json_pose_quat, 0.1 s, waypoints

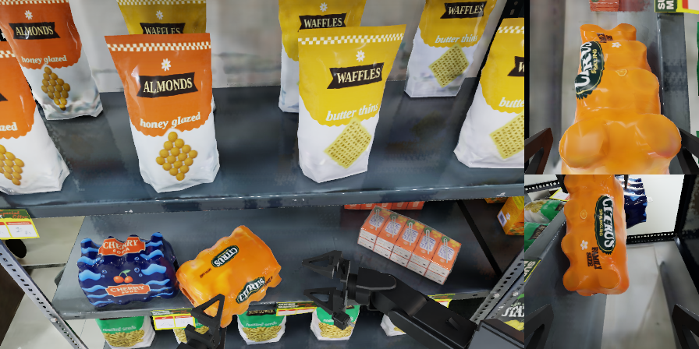R 458 -79 99, 32 94 -12, 16 7 98, 100. L 406 122 61, 89 -45 -6, -6 3 -100, 99. Camera -14 29 869, 73 -1 -68, -4 -100 -2
{"right": {"position": [0.458, -0.079, 0.099], "rotation": [0.068, 0.168, 0.730, 0.659], "gripper": 0.100}, "left": {"position": [0.406, 0.122, 0.061], "rotation": [0.357, -0.381, 0.622, -0.583], "gripper": 0.099}}

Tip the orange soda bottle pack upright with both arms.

{"right": {"position": [0.477, -0.062, 0.094], "rotation": [0.034, 0.136, 0.741, 0.657]}, "left": {"position": [0.411, 0.118, 0.060], "rotation": [0.372, -0.377, 0.606, -0.594]}}
